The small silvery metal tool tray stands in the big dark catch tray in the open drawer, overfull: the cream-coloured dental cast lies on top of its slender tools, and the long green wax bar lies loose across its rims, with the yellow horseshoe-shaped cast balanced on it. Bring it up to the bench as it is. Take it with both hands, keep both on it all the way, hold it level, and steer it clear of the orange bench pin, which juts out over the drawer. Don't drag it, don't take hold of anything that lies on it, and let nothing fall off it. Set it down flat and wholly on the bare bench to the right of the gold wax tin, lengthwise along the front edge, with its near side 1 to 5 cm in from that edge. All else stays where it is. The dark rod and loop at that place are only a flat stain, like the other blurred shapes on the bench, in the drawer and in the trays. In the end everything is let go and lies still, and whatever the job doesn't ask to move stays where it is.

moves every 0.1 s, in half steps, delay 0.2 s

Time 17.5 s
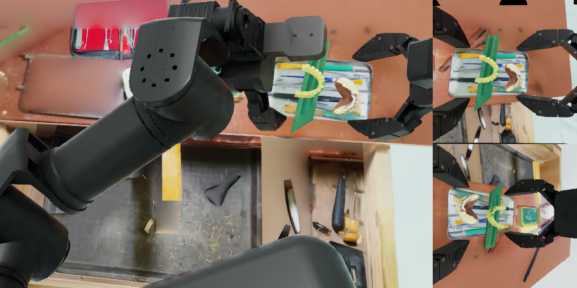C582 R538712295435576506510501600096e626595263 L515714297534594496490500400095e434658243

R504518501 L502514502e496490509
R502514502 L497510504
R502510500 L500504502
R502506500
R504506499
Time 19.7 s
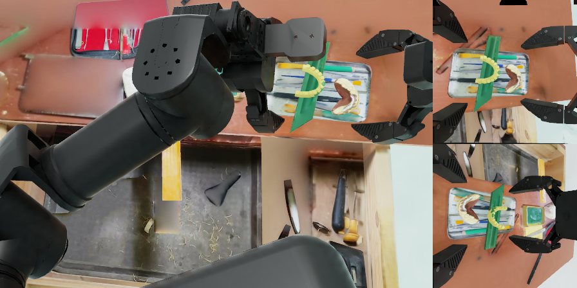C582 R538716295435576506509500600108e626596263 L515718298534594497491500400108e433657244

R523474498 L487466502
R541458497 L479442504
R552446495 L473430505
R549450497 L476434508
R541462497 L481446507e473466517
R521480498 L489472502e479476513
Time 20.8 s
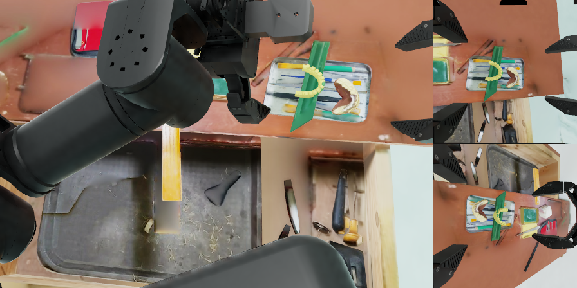C582 R550703294435576506509501600108e623579261 L509701299534594497491500400108e427649248

hold
hold
hold
hold
hold
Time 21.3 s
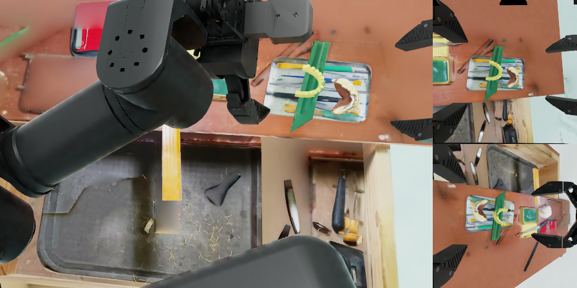C582 R550703294435576506509500600108e623579261 L509701299534594497491500400108e427649248

hold
hold
hold
hold
hold
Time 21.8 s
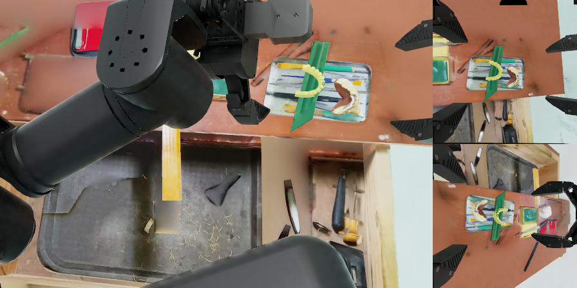C582 R550703294435576506509500600108e623579261 L509701299534594497491500400108e427649248

done
